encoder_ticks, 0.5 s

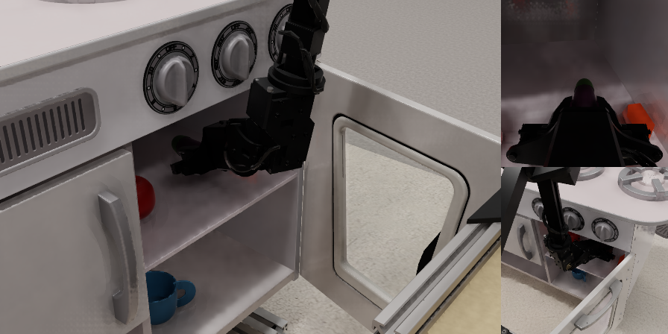R joints 9 61 22 27 -60 -10, 419 8 175, 90 -24 -37, -24 -97 5, 26. Camera -29 448 510, 56 -66 -49, -76 -65 0
2154,2739,2302,2354,1366,1937,26

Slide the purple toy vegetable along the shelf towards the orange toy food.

2149,2769,2275,2353,1365,1939,20
